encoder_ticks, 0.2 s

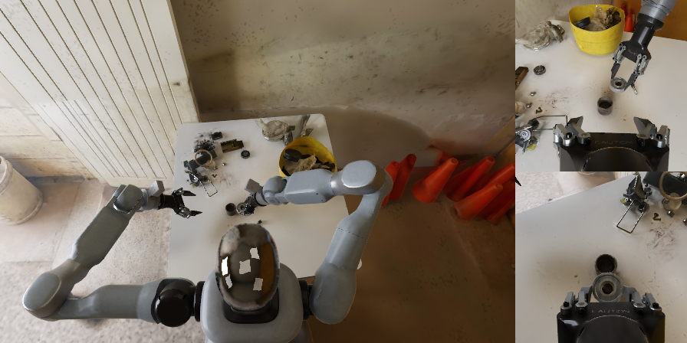R joints 58 66 -106 108 107 -20 0, 442 53 80, 19 46 -87, 92 -38 0, 53. L joints 114 1 -81 -111 -55 26 51, 413 229 184, 27 -66 -71, -93 -38 0, 85. Camera -161 -33 1328, 53 1 -84, -1 -100 -2
2705,2801,839,3279,3261,1816,2052,53,3341,2063,1127,781,1418,2342,2629,85

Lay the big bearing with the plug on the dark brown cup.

2693,2831,852,3254,3279,1812,2057,42,3341,2063,1127,781,1418,2342,2629,86
